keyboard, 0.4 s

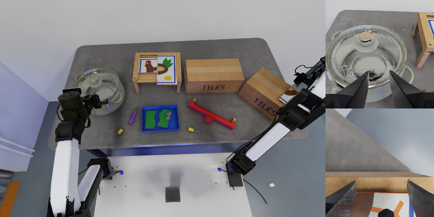R 687 706 473, 29 93 24, 64 0 -77, 64. L -314 602 384, -10 53 84, 99 0 12, 26. Camera 862, -2 88 47, 100 2 0

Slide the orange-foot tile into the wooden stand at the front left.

R> a8 f18 s7
